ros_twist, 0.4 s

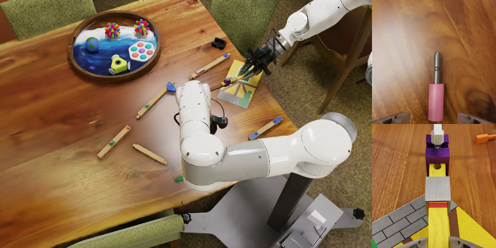R 439 -111 80, 25 77 -58, 96 -28 4, 12. L 338 188 44, -19 -18 -97, -68 74 0, 30. Camera -33 693 1204, 36 -36 -86, -71 -70 0

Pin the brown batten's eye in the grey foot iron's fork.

right_twist: {linear: {x: 0.000, y: 0.000, z: 0.000}, angular: {x: 0.00, y: 0.00, z: 0.00}}
right_gripper: {position: 0.000}
left_twist: {linear: {x: -0.002, y: -0.003, z: -0.014}, angular: {x: 0.01, y: 0.01, z: 0.00}}
left_gripper: {position: 0.029}
